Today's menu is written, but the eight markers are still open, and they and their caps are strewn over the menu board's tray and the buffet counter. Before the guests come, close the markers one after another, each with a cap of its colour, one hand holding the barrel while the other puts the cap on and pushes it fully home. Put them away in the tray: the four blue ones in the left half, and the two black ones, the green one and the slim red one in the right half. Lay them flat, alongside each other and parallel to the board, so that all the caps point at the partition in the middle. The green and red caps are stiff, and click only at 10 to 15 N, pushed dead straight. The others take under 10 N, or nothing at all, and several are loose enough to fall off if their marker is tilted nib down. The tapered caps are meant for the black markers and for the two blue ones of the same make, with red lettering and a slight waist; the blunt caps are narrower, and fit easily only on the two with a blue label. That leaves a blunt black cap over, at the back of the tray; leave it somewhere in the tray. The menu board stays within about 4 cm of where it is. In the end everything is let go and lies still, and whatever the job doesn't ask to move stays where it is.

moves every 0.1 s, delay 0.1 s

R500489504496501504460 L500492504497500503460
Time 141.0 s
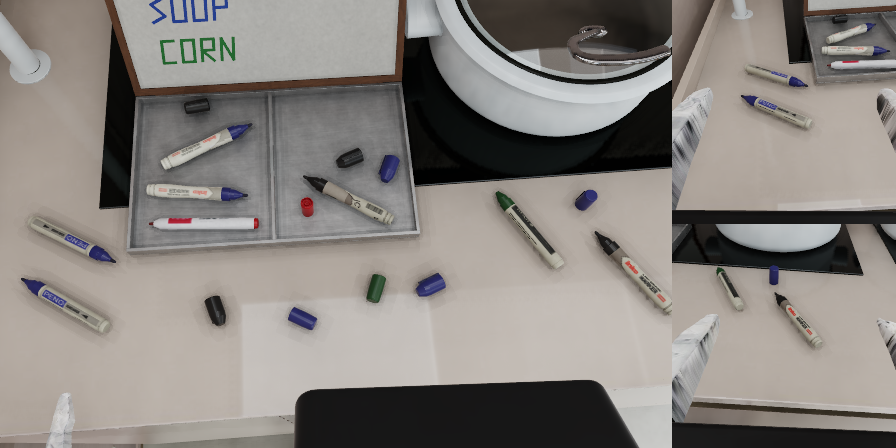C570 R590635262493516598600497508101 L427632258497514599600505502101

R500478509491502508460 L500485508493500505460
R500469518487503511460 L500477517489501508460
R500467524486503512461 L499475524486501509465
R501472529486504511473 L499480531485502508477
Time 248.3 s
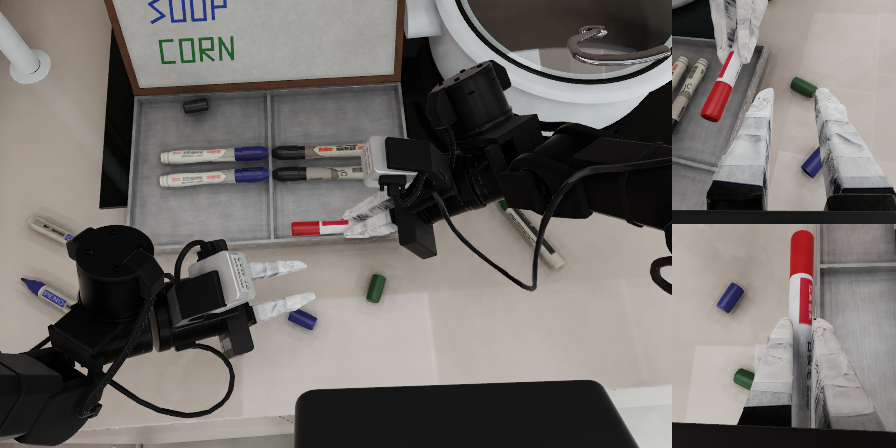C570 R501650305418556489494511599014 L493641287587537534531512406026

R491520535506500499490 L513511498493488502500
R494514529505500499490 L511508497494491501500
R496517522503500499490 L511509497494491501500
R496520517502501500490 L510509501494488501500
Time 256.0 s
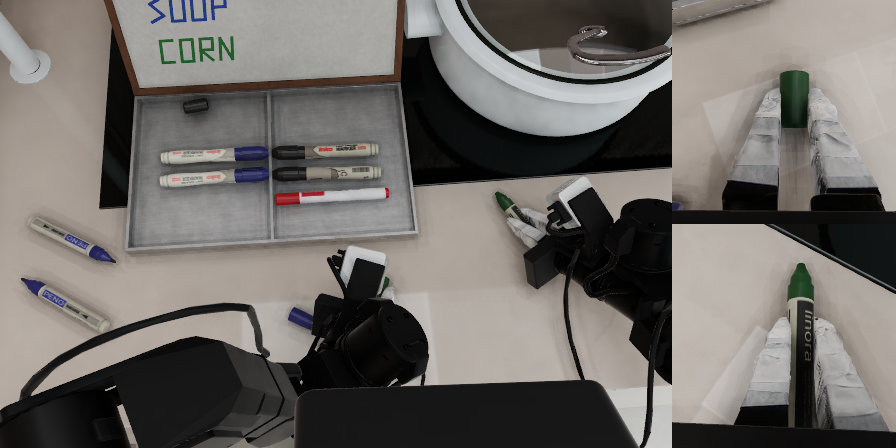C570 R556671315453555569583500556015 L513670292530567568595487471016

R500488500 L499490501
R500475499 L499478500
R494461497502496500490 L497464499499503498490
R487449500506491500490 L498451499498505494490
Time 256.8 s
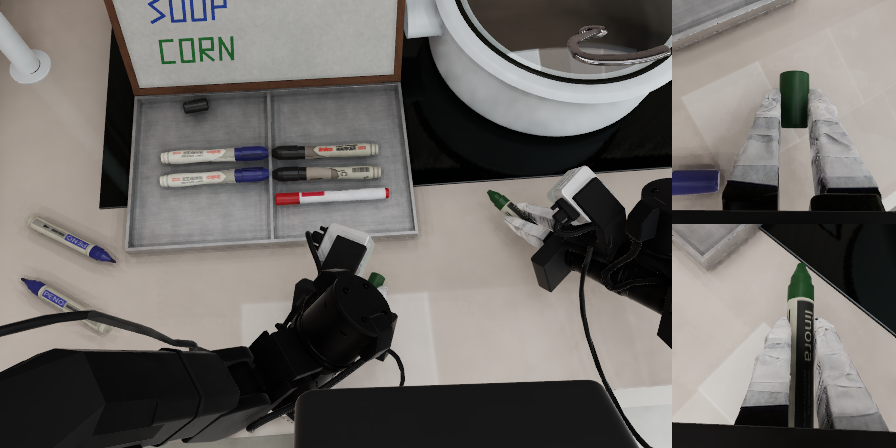C570 R549657310442555560570497571015 L510658288545571555587477457016

R470494488505480499490 L480489499494512491490
R469494487505479499490 L480488500494512491490
R469491487506480500490 L480488500494512491490
R469492487505480500490 L480488500494511491490
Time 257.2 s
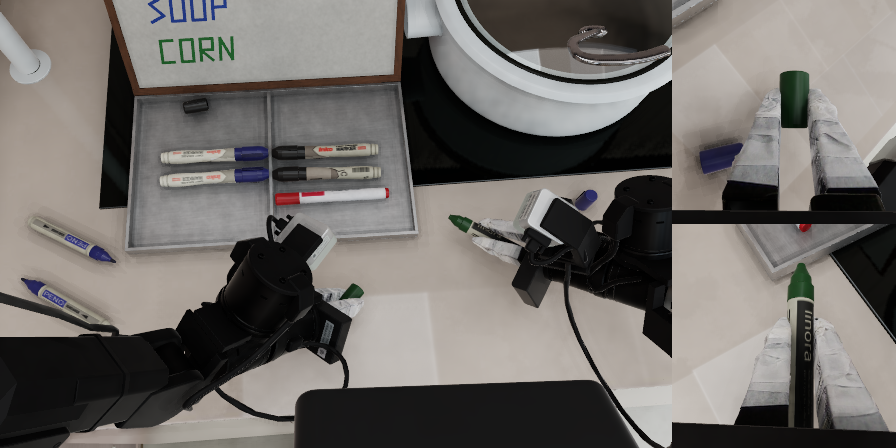C570 R537656303427554542544490589015 L503656285565569533571461441016

R469492487505480500490 L480489500494511492490
R469491487505480499490 L480491500494511492490
R469491487505479499490 L480491500493511492490
R469491487505479500490 L480492501493512493490
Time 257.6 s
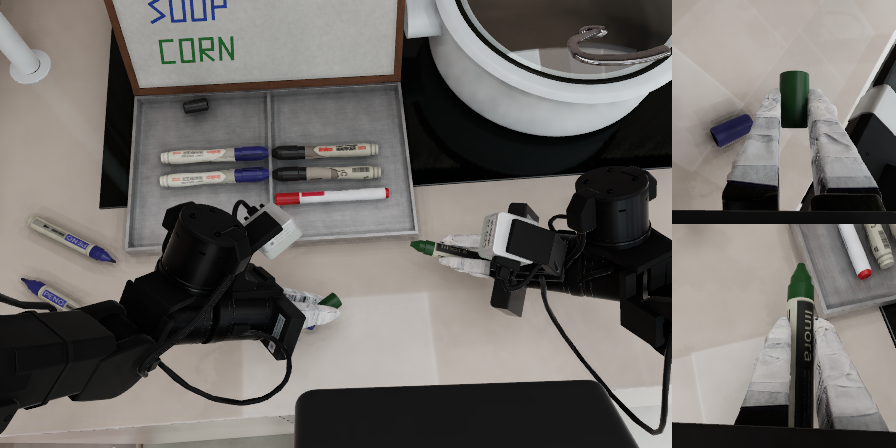C570 R527654296419554523517485597015 L496654281577563511553447434016

R469493488505480500490 L481493501493512493490
R469494487505480500490 L482495502493511492490
R471495487505481500490 L482499501492510493490
R474497489504483500490 L483501501492509495490
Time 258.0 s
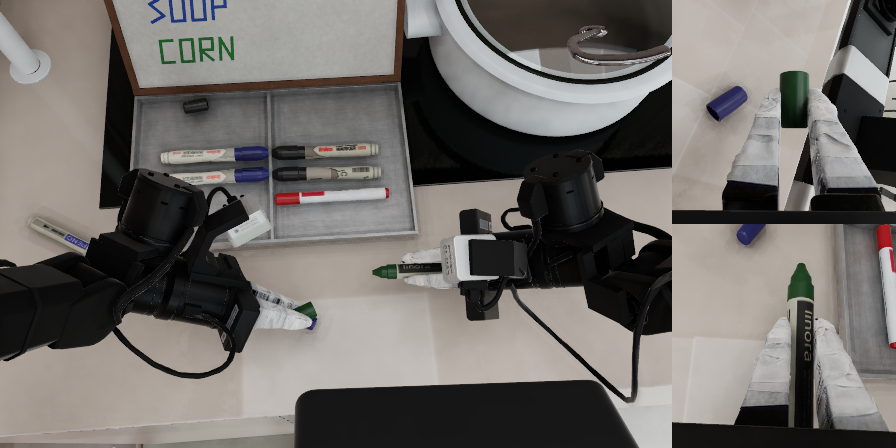C570 R517653291416554506494480598015 L491651279583555492535437430017

R480497492503487501490 L488502502494507497490
R482497495503492501490 L496502504496504498490
R484497496502495501490 L502502504497502498490
R486497496502496501490 L504501502
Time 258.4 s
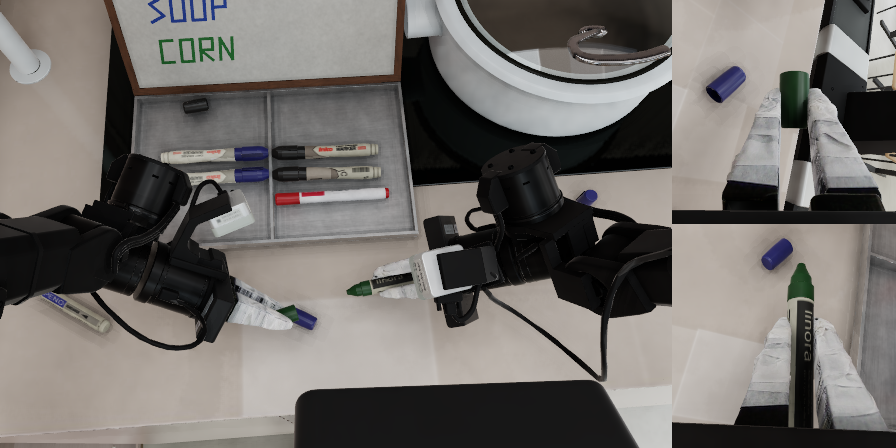C570 R510654287417555494478477595015 L487652279584550480525431432017

R489497497502496501490 L504500501499502499490
R490497498502497501490 L504499501
R489497498502497501490 L504499501500502498490
R489497498502497501490 L504499501500502498490
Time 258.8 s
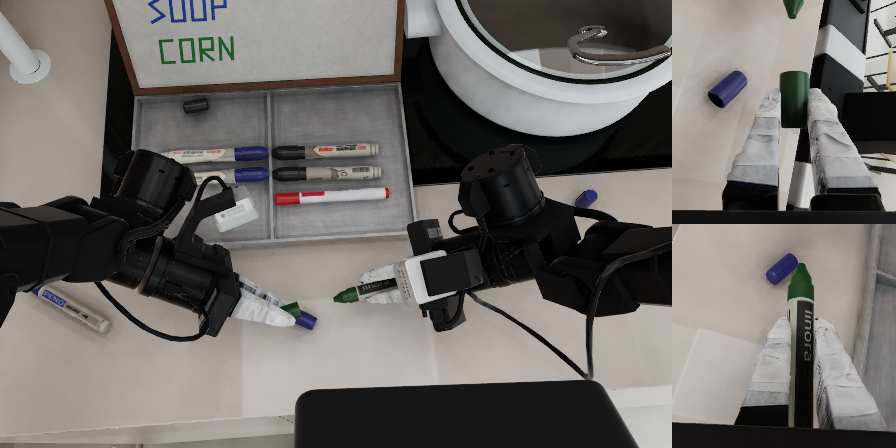C570 R507654286417555492475477594015 L488652280585549479524430433017

R490497498502497501490 L504499501499502499490
R493497499 L504499500
R495497500 L503499500
R497496501 L502498499
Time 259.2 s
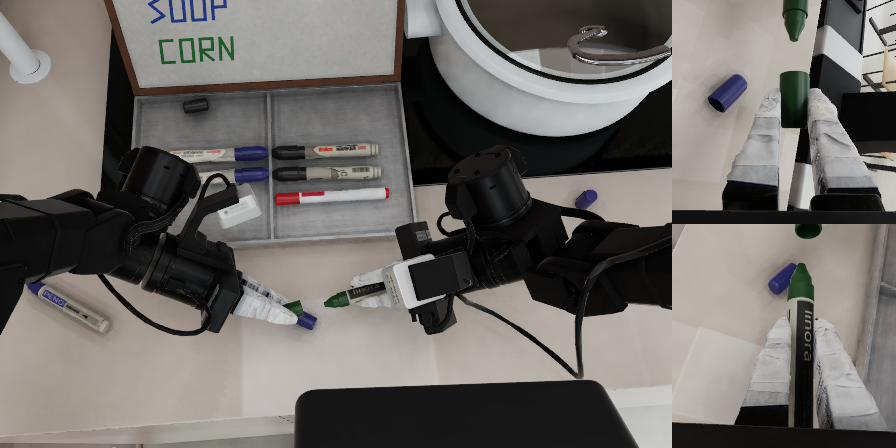C570 R505654285417555490473476593015 L488652280585548477522429434017

R497496500 L502498499
R497497500 L502498499
R497497501 L502498500
R498497501
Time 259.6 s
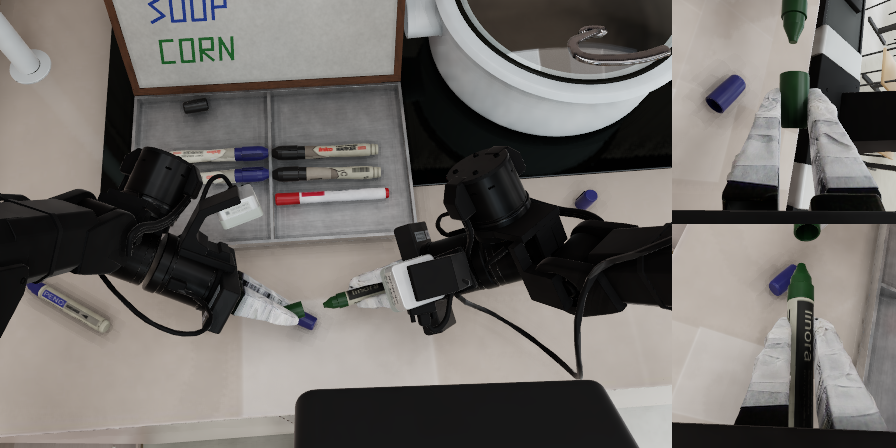C570 R505654285417555490473476593015 L488652280585548476522428434017

R499498501
R499498500
hold
hold
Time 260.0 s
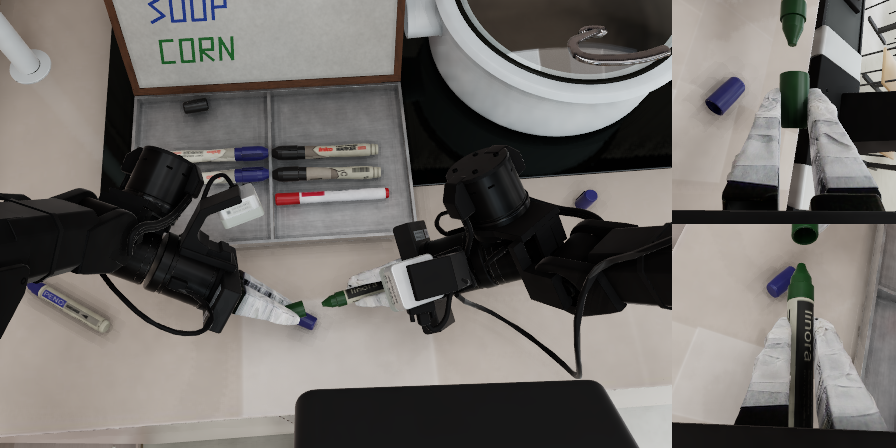C570 R505653285417555490472475593015 L489652280585548476522429433017

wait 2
L501502499501501498490
L501503499501502497490
L503503500
L505503501
L506502501
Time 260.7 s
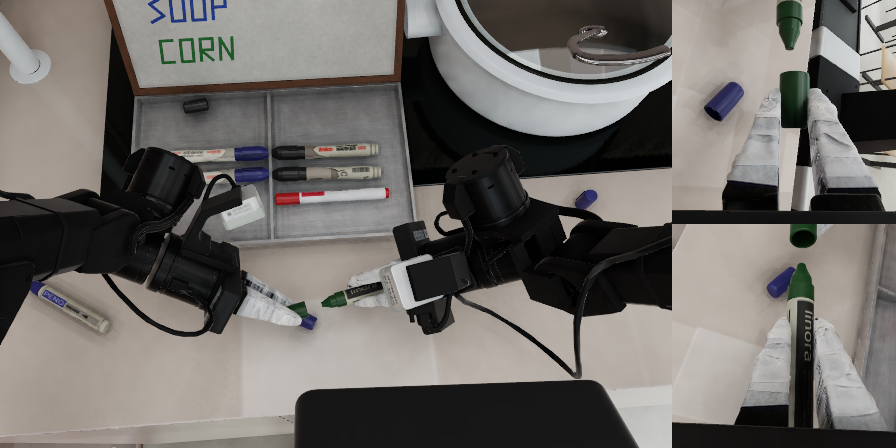C570 R504653285417555490472475593015 L490652280586546475518429432017

L505501501
L505501501
L505501502
L507501502
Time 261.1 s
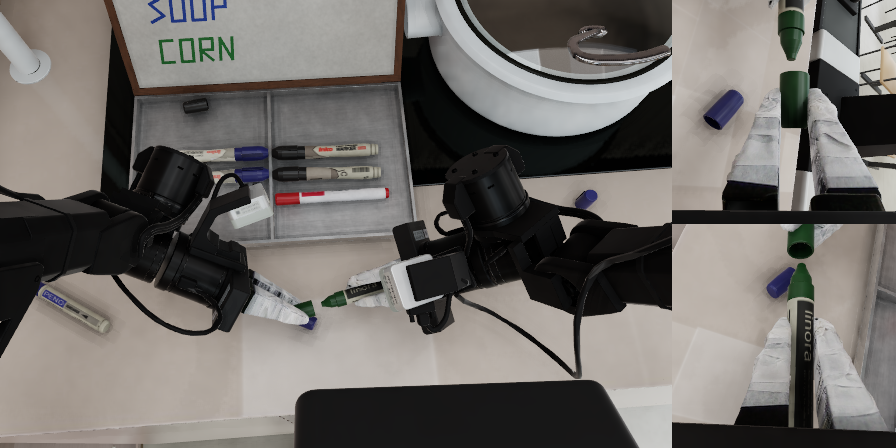C570 R504653285417555490472475593015 L491652280585546475519429432017

L508500502
L509500502
L510500502
L511500502
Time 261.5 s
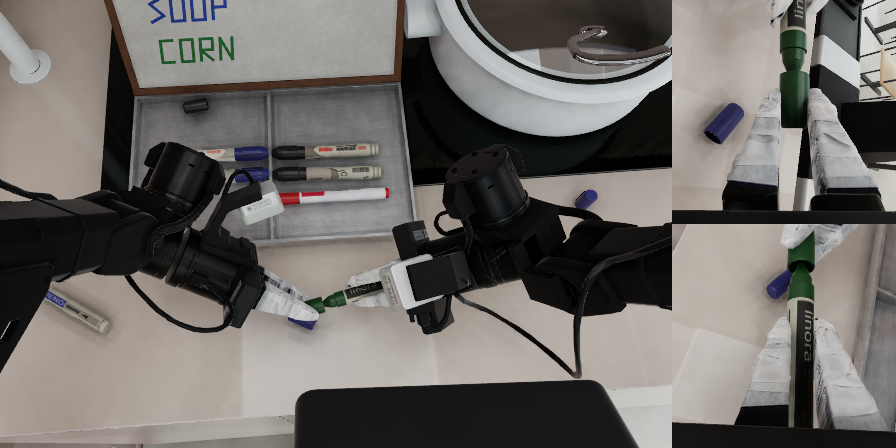C570 R504653285417555490472475593015 L495652281585546475519429432016

L511500502
L507500501
R499500499 L505499501
R497498497500499502490 L506498502501501498490
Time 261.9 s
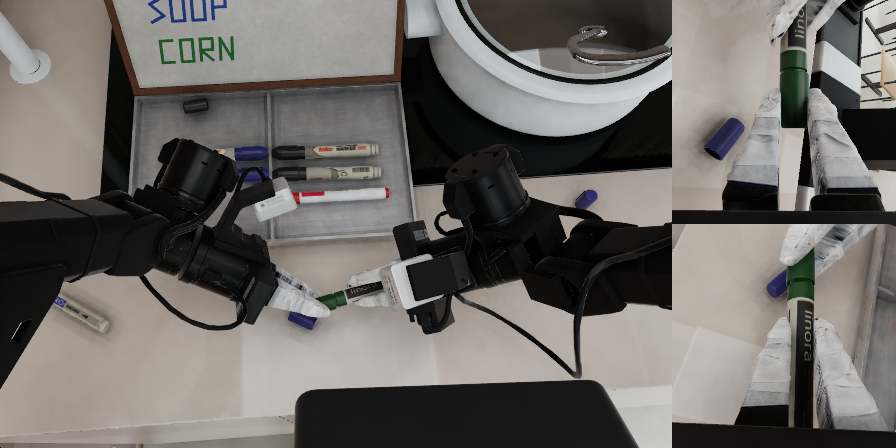C570 R505653285417555490473475593015 L497653282585546476519429433016

R495496495500497503490 L507496502502501497490
R493494494500496503490 L508495502503501497490
R491492493500496504490 L508494503504502496490
R489491492501495505490 L509493504505502496490
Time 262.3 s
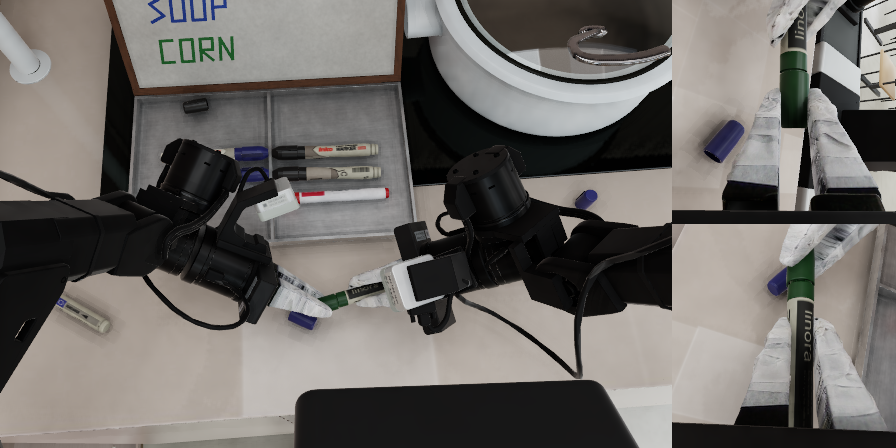C570 R505654285417555490473476593015 L497653282585546475519428433016

R489491492501495505490 L508493504504502496490
R491492492500496504490 L507494503504502497490
R491492492500496504490 L507494503504501496490
R490492492500496504490 L507494503504501496490
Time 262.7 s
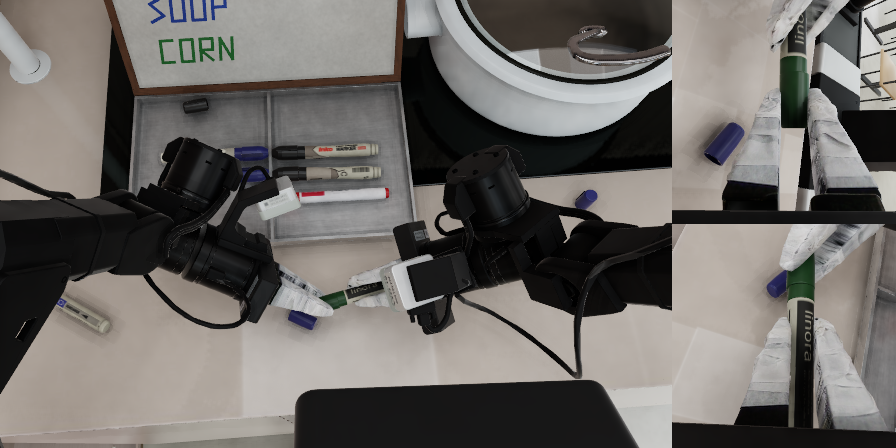C570 R505653285417555490472475593015 L498653282586546475518429432016

R490492492500496504490 L507494502504502497490
R490492492501496504490 L507493503503502497490
R490492492501496504490 L507494503503501497490
R491492492501495504490 L507494503504501496490
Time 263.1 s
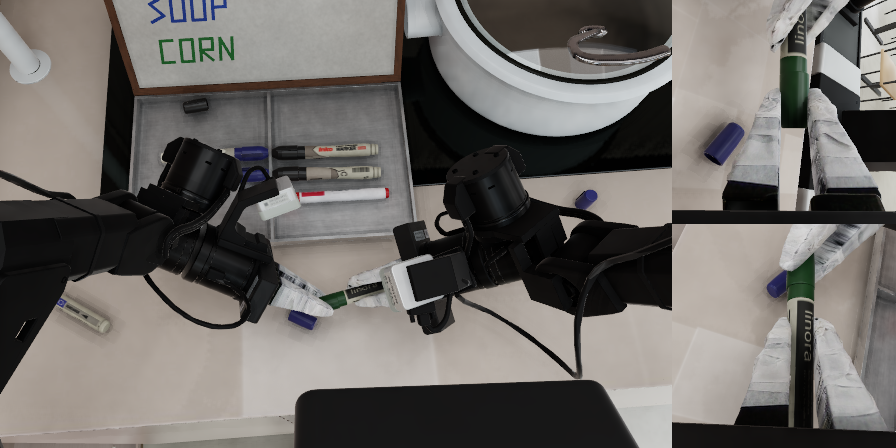C570 R505653285417555490473475593015 L498653282585546475519429432016

R491492492501495504490 L507494503504502496490
R490492492500496504490 L507494503503502497490
R490492492500496504490 L507494503503501497490
R490492492500496504490 L507494503504501497490
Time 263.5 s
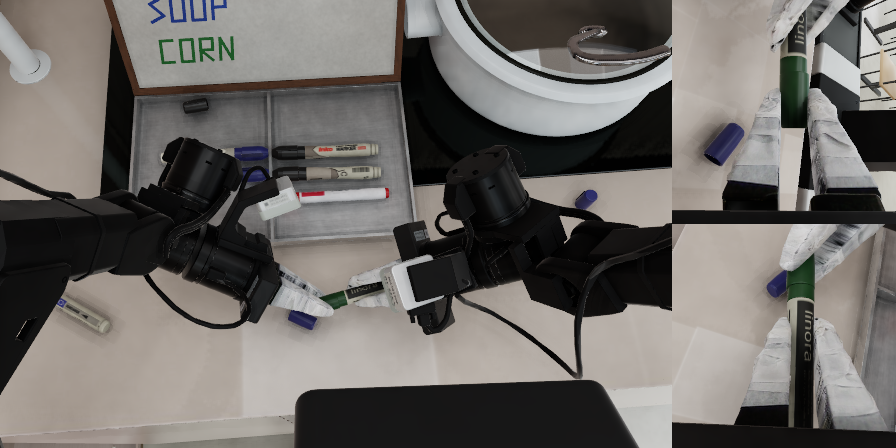C570 R505653285417555490472475593015 L498653282585546475518428433016

R490492492500496504490 L507494503504502496490
R490492492501496504490 L507494503504502496490
R490492492501495504490 L507494503503501497490
R495496496500498502490 L503497501502501498490
R500499500500500500490 L500500500500500500490
L500500500500500500514
L501499500500500500513
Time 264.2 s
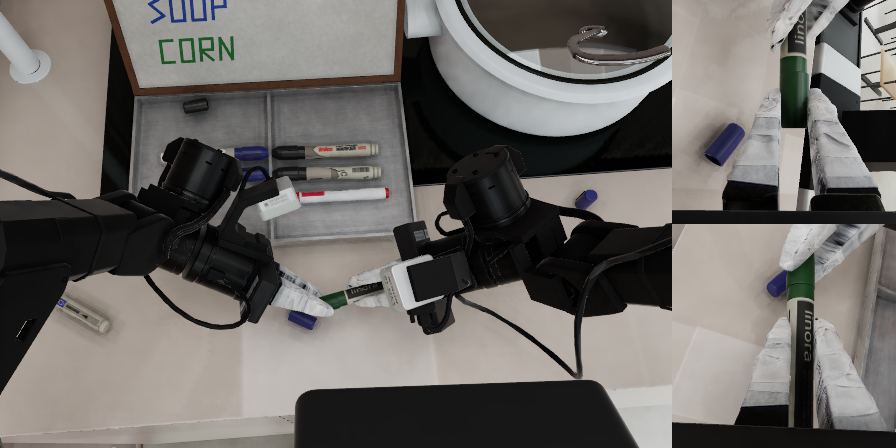C570 R505653285417555490472475593015 L498653282586546475518429432018

L501499500500500500511
hold
hold
hold
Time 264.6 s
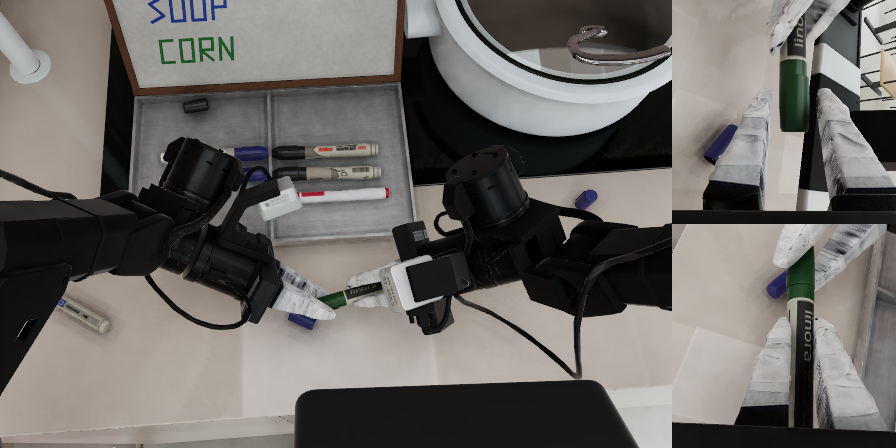C570 R504653285417555490472475593015 L498652282586545475518429432028

hold
R501500500 L489495503
R502500501 L479490507
R501501510497502500490 L469488512501500501500
R500502519495505499490 L464490516504502501500
R500503523495506498490 L467493516504502502500
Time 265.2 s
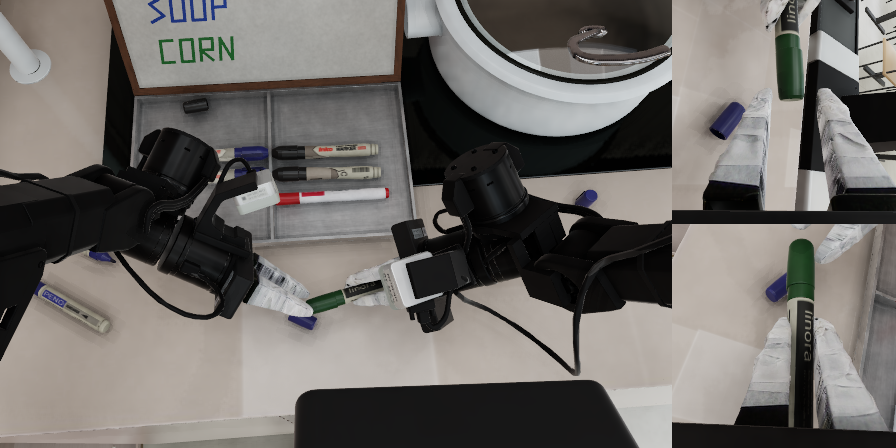C570 R504652286417554489473477593015 L491649283584546473514432428028

R496508527494507498490 L469501515504502503500
R492510533492508498490 L471506513507505503500
R490513534492508498490 L472508512506506503500
R489512535491509498490 L470509513507507503500
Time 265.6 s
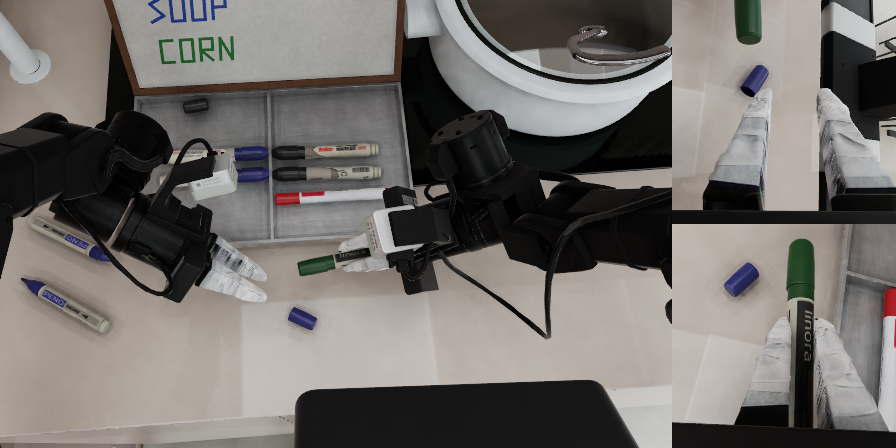C570 R500655298417555492483488598015 L478648287580552470508442419028

R489511536491509498490 L466510514508508504500
R492508529494507499490 L472509512505505503500
R494513523496506499490 L471509512506505503500
R494518519496505499490 L466509512509508504500
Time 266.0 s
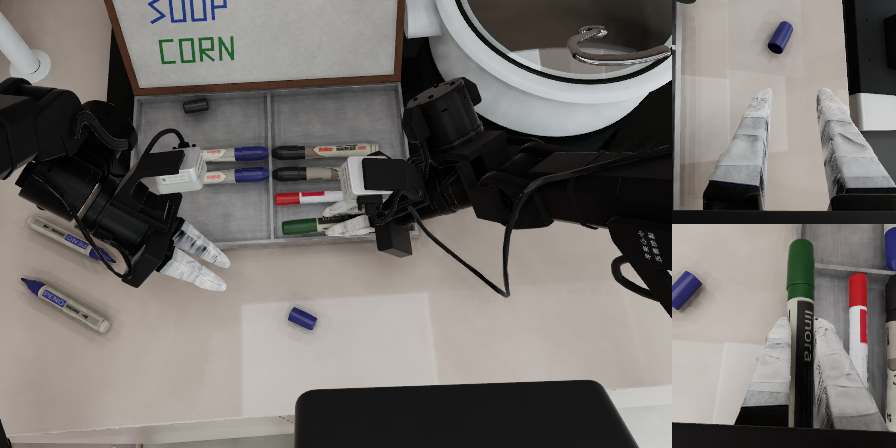C570 R496658309417556495492498600015 L468650291574559468499453412028

R496517514497503499490 L472507510506505503500
R499518507 L473506510506504502500
R500516503 L471507509507507502500
R501516502 L471506510507506503500
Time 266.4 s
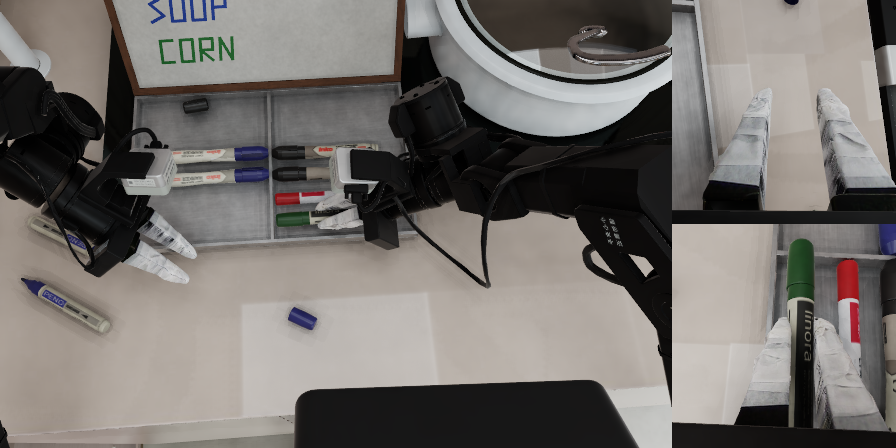C570 R494664312418556495494500600015 L458652293569565468491463408028

R502512501 L482505507503502502500
R502511500 L485504505502501501500
R501507501 L485504504503503501500
R501506501 L485504505503503501500
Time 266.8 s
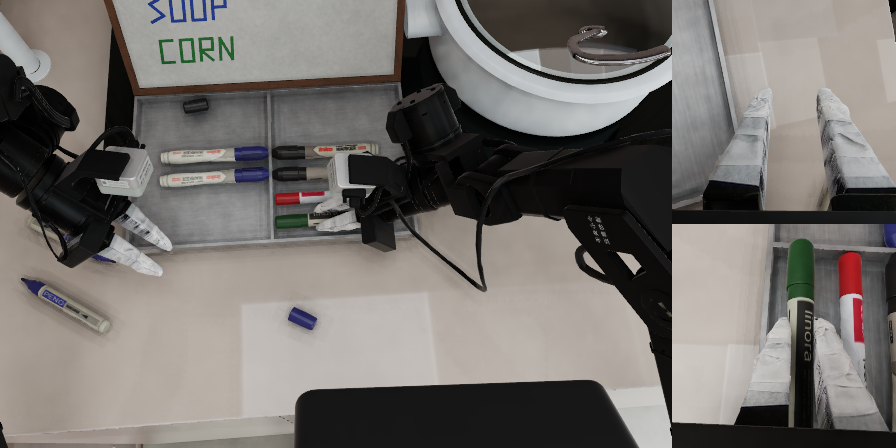C570 R494667312417556495494500600015 L451653296565569468486470406028

R501507500 L487503504502502501500
R501507500 L489503503502501501500
R502506500 L490503502502501501500
R501506500 L490503502502502501500
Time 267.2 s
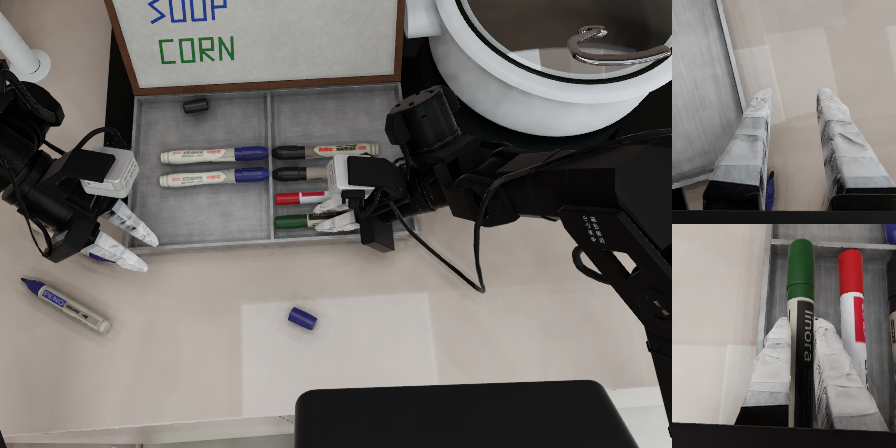C570 R493668312417556495494500600015 L448654297563571469483474405028

R501506500 L490502503502502501500
R501506501 L491502502
R502505501499501499514 L494502501
R502503501499501499508 L496502500
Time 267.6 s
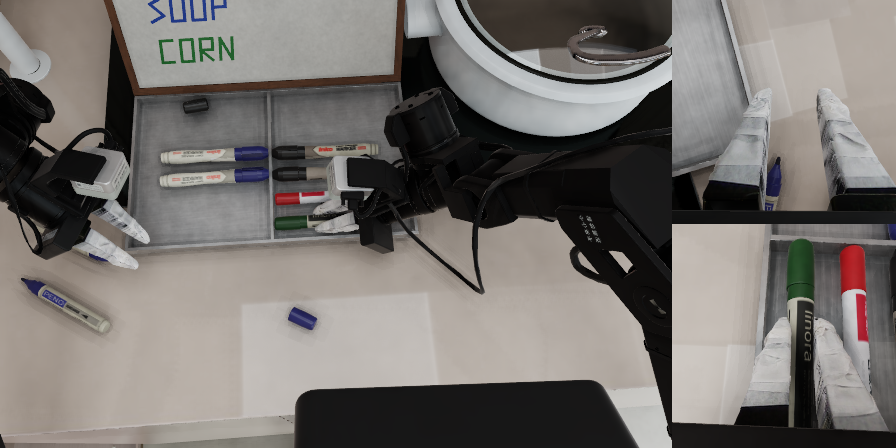C570 R493669312417556495494500600016 L445654298562572470481476405028

R502503500499501499505 L498501500
R502503500 L498501499
R502503500 L498501499
R501502500 L498501500
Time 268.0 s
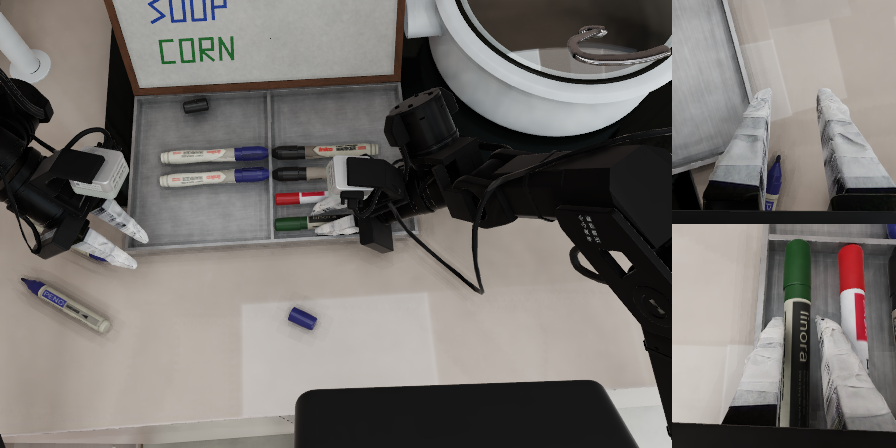C570 R493669312417556496495500600023 L445655298562573470481476405028

R501502500
hold
hold
hold
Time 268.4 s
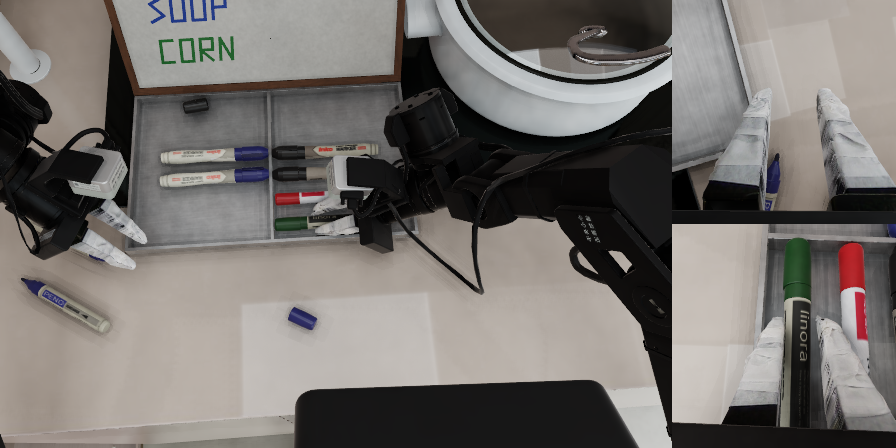C570 R493669312418556496495500600023 L444655298562572469481476405028

R500490499 L495501501502502501500
R500479499 L490502503504504501500
R499467495500502500512 L485502505506505501500
R497458493501504501512 L482503507507505502500
R495464493503502501507 L486503505504503501500
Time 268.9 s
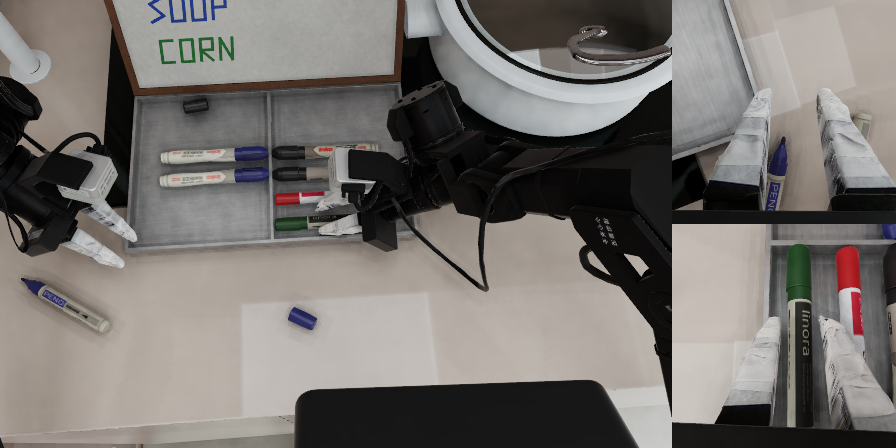C570 R494664312419558497498503600030 L440656299558575470475482405028

R494483480502507499500 L486503505505503501500
R494498470500513496500 L482505506506505502500
R494501470499507497500 L487503505504504501500
R493496470500507498500 L486504506505504501500
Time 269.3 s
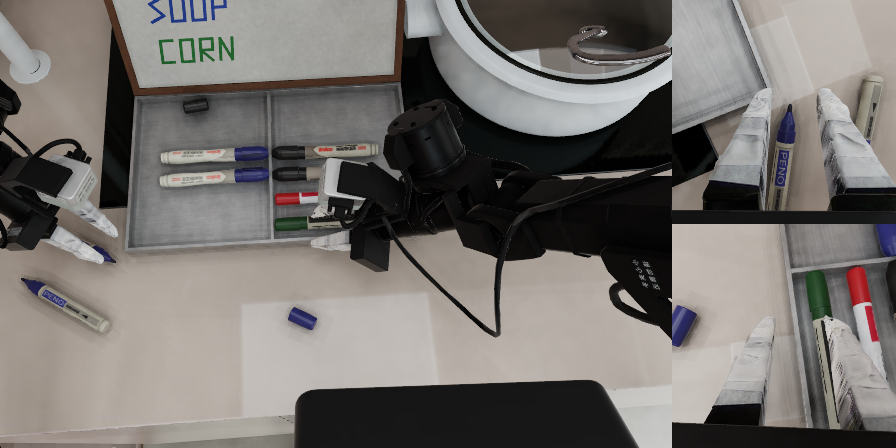C570 R493659304422562507511503599034 L434657301555579472469488406028

R494494472501514498500 L483505506506505502500
R493493472501508499500 L487504505504503501500
R493495474501505499500 L488503505504502501500
R496497480501509498500 L488503505505504501500
